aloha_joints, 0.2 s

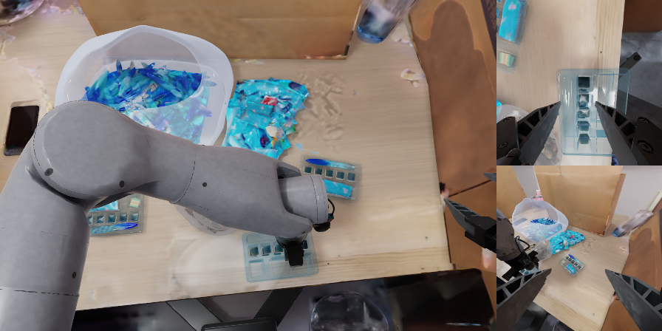R joints 13 57 -8 -129 53 31 50, 251 -394 330, 74 31 -59, 40 -92 2, 82. L joints -2 -100 35 -89 -105 50 8, 257 -133 66, -1 -7 -100, -100 -1 1, 54. Camera 94 -31 848, 41 -4 -91, -10 -99 0
[-0.037, -1.746, 0.612, -1.552, -1.827, 0.874, 0.144, 0.65, 0.232, 0.989, -0.144, -2.251, 0.925, 0.548, 0.879, 0.99]

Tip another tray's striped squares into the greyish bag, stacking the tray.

[-0.063, -1.798, 0.661, -1.520, -1.849, 0.851, 0.122, 0.60, 0.232, 0.989, -0.144, -2.251, 0.925, 0.548, 0.879, 0.99]
